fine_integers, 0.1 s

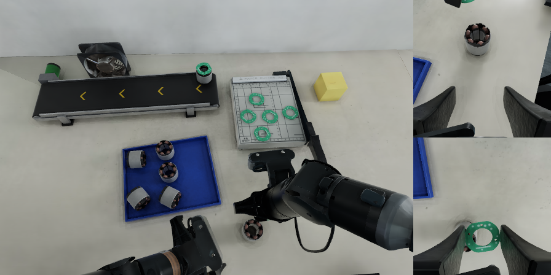R 198 -125 53, 12 1 -99, 7 -100 -1, 41. L 118 -5 22, 22 -58 -78, -93 -37 1, 57. Camera 89 9 589, 46 -2 -89, -4 -100 0
19837,-12530,5335,-31243,-1102,-1870,4070,11784,-499,2197,22005,-14928,7575,5708

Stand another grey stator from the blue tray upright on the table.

17710,-12043,5427,-31273,-1689,-2004,3514,11475,774,2409,22263,-15137,7266,5774
